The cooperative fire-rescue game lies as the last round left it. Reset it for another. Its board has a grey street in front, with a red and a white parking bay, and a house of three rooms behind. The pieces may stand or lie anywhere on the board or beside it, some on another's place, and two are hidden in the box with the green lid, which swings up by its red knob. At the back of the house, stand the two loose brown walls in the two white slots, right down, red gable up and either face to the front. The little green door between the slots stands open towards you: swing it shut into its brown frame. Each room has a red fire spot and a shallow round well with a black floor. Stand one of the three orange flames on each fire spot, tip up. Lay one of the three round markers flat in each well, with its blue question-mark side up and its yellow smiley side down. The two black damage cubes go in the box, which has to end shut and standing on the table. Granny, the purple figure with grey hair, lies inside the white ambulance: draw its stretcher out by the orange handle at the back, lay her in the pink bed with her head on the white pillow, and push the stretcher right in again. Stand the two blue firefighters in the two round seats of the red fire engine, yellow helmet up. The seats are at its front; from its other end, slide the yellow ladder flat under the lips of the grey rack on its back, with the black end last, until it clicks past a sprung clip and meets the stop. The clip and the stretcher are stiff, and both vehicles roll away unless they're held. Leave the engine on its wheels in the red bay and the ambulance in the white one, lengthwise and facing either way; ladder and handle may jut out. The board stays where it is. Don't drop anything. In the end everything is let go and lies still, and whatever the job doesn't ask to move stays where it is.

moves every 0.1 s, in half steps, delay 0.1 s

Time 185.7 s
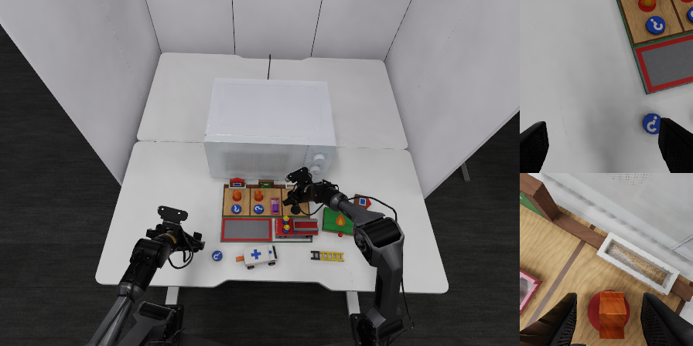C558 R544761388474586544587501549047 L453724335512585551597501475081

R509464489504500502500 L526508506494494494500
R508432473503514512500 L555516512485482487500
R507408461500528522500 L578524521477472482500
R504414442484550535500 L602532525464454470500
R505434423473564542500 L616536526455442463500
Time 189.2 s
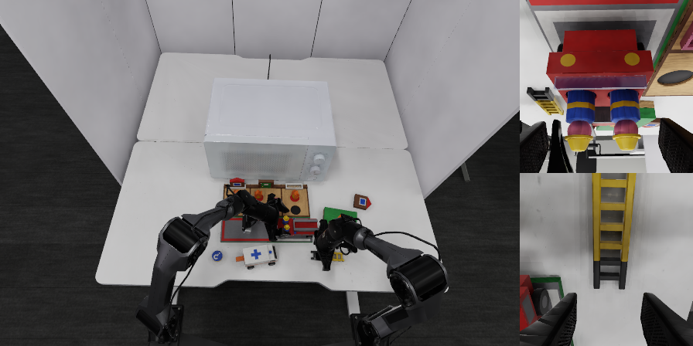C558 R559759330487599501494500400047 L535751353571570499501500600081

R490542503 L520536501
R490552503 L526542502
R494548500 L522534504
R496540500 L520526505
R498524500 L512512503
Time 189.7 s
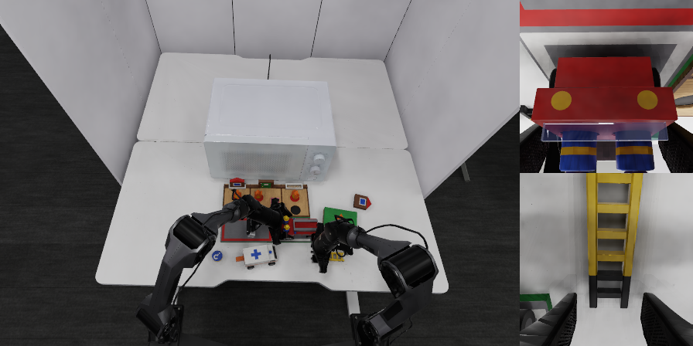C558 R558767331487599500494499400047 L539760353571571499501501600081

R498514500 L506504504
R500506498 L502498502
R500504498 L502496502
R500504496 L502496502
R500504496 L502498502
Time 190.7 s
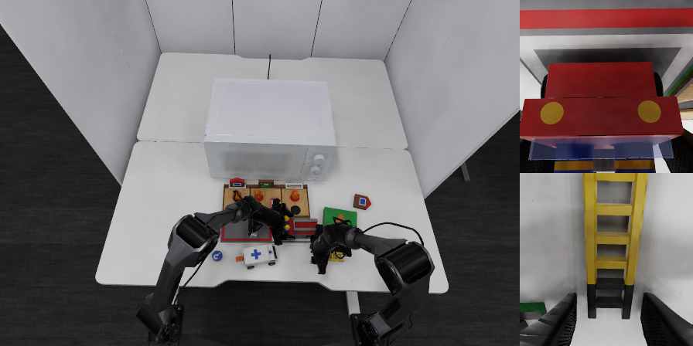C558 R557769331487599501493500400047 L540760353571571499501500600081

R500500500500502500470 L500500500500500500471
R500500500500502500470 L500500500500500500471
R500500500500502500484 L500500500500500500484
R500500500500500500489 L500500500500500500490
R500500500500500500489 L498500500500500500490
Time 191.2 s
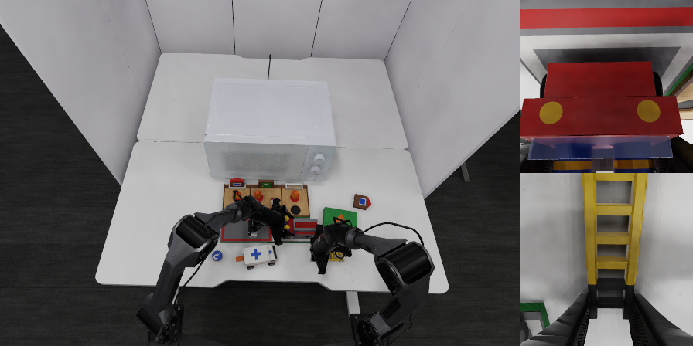C558 R557769330487599501493500400029 L540760353571571499501500600062

R500500500500500500489 L500500500500500500490
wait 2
R502482500506502504490
R502466502511502507490
R506446506520478505490
R509436511528456502490
R519440515530430496490
R529448518529416488490
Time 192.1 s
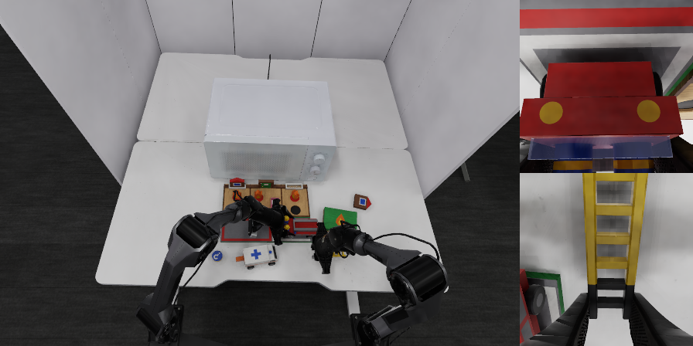C558 R558760332482598512511514402029 L540760353571571499501500600062

R544460521525410480490
R550470523520408477490
R554476528518406475490
R555478534516406473490
R555478538514404473490
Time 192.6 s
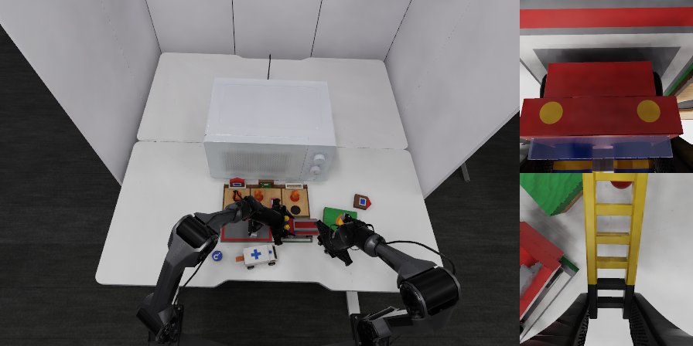C558 R567756335486598515568520430029 L540760353571571499501500600062

R553480538512404473490
R553484536508404471490
R552488532506406472490
R554488532504406472490
R554488532502406474490
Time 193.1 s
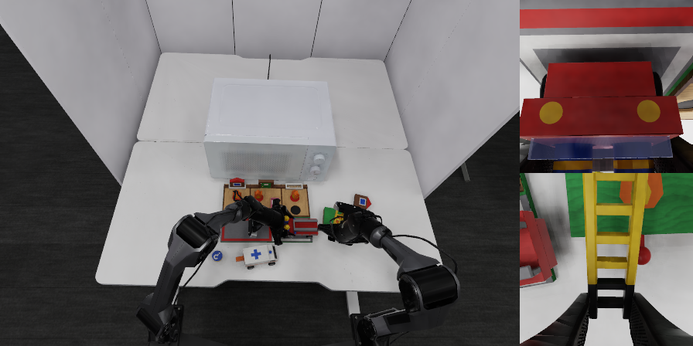C558 R576754341494599514599508488029 L540760353571571499501500600062

R554486532500406474490
R554486532498404474490
R555486534496404474490
R557486534496406474490
R555488534494406474490
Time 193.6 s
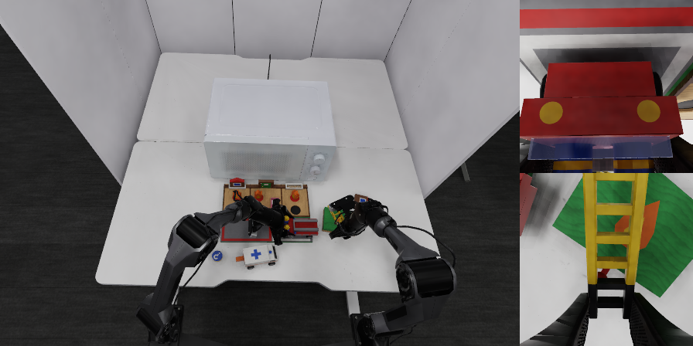C558 R586753347501599511586494551029 L540760353571571499501500600062

R554488532492406476490
R544492529488406477490
R536494528486406479490
R519500521485412481490
R507504518485418485490
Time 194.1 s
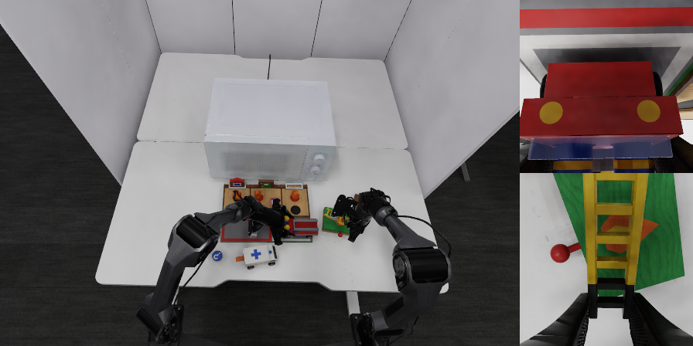C558 R593753352508599506535491593029 L540760353571571499501500600062

R497506512485432489490
R489508509487444491490
R484508507489460493490
R482508505492472495490
R488502507496484496490
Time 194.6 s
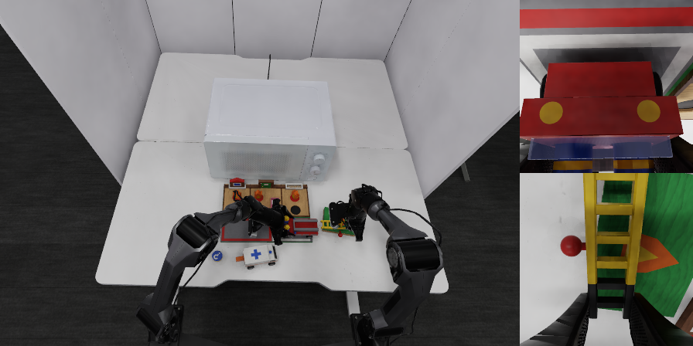C558 R591757353511599501500499600029 L540760353571571499501500600062

R496496506498492498490
R502492506
R504492506
R504492506
R504492504
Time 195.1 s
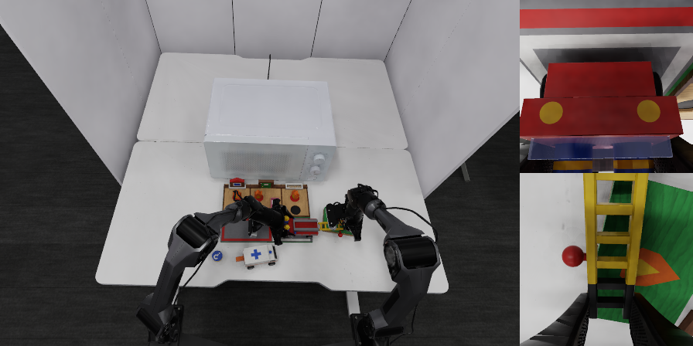C558 R590757353511599501497500600029 L540760353571571499501500600062

R504492504
R504496502
R504496502
hold
hold
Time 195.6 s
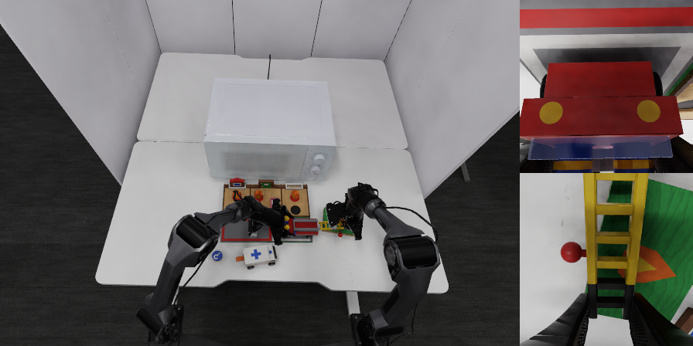C558 R590756354512599500496500600029 L540760353571570499501500600062

R498500502
R496500504
R496500504
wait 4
R494502498
R490502499
R490502501
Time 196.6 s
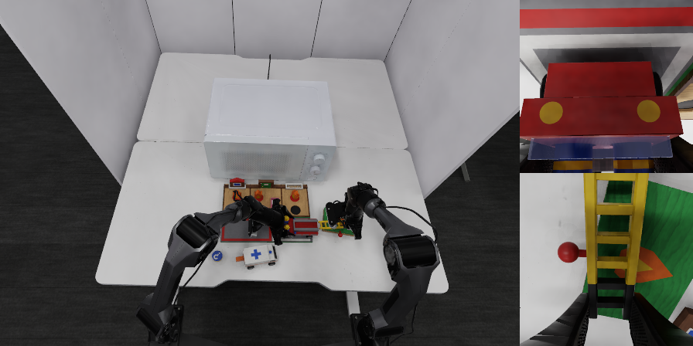C558 R589756354512599501496500600029 L540760353571570499501500600062

R492502501
R494502500
R492500501
R490500501
R490500501
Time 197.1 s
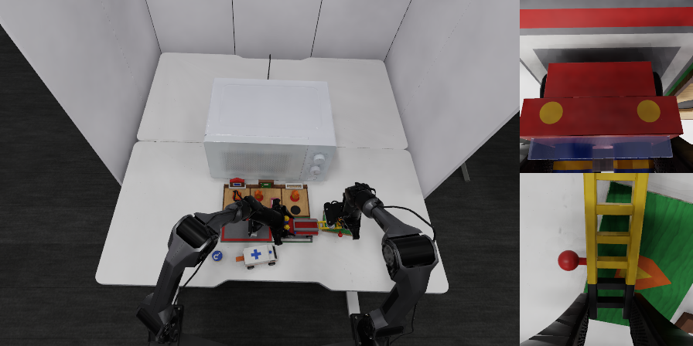C558 R588756354512599501495500600030 L540760353571570499501500600062

R486500499
R482502497500504500490
R486500497
R492500499
hold
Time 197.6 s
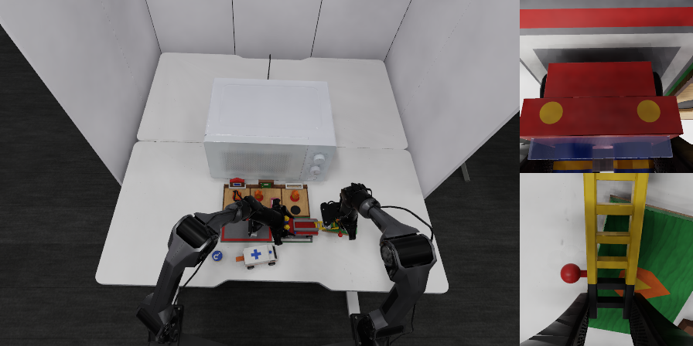C558 R585757354512599500497500600030 L540760353571570499501500600062

hold
hold
R486500497500504500490
R474500496
R462500495500506500490
R456500495500506500490
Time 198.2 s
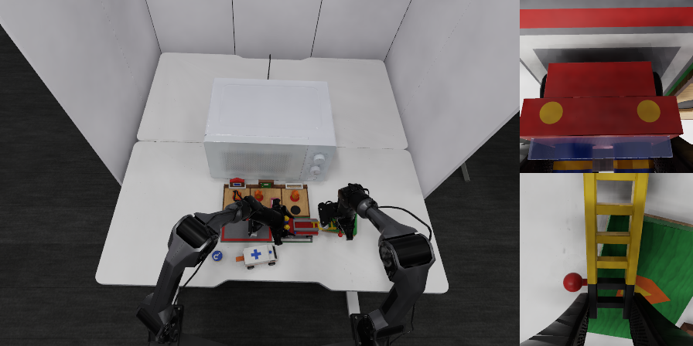C558 R582757353512599500498500600030 L540760353571570499501500600062

R454500495
R454500497
R454500497
R454500499
R454500499
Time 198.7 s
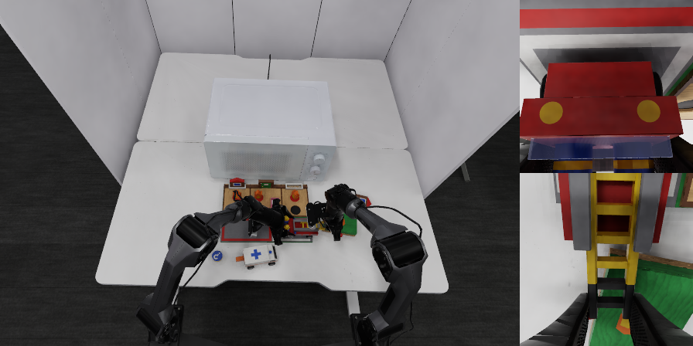C558 R572757353513599500500500600030 L540760353571570499501500600062

R454500499
R454500499
R446502498
R448502498502498506490
R452502499503498510490
